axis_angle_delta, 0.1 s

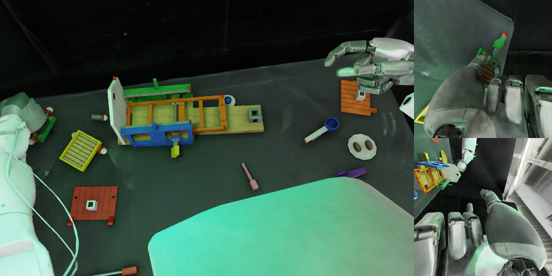R 478 -247 312, -6 99 -13, -83 2 55, 38, tips -49 -71 200, -46 -118 200, -25 -78 97, -5 -81 91, 14 -86 82. L 629 479 60, 43 61 -66, 85 -53 7, 24, tips -46 78 195, -45 111 195, -27 76 99, -5 78 94, 13 84 84. Camera 159 60 799, 41 -7 -91, -17 -98 0

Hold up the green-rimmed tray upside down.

right position: 0.0 0.0 0.0; rotation: 0.94 0.01 0.33 0.1; gripper: 4.0; thumb: 0.0 -0.1 0.0; index: 0.0 0.1 0.0
left position: 0.1 0.0 0.2; rotation: -0.35 -0.93 0.08 0.3; gripper: 0.8; thumb: 0.0 0.0 0.0; index: 0.0 0.0 0.0; little: 0.0 0.0 0.0
